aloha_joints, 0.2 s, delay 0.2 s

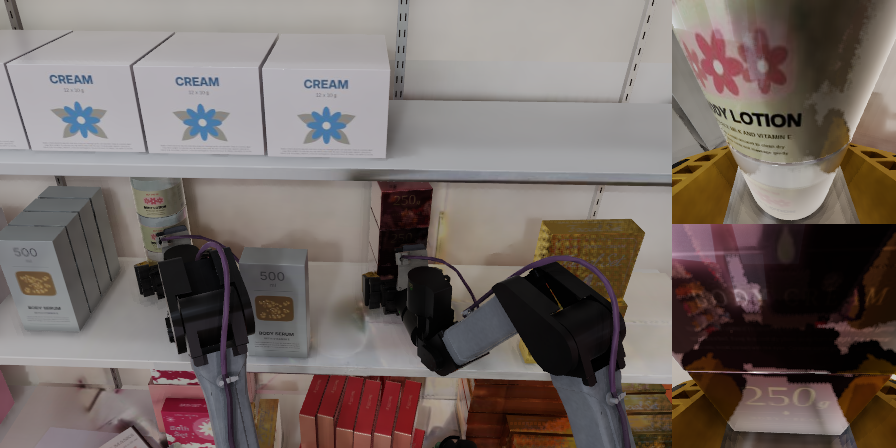R joints 32 124 66 53 21 1, 516 40 36, 98 20 -8, 21 -98 0, 91. L joints 25 124 69 50 -3 0, 536 481 43, 88 47 -8, 47 -88 0, 90. Camera -348 123 662, 86 3 -51, 4 -100 0
[0.440, 2.158, 1.203, 0.875, -0.047, -0.005, 0.96, 0.565, 2.156, 1.147, 0.927, 0.361, 0.025, 0.97]

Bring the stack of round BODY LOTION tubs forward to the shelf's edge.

[0.441, 2.084, 1.212, 1.059, -0.045, -0.003, 0.81, 0.566, 2.125, 1.153, 0.970, 0.374, 0.038, 0.82]
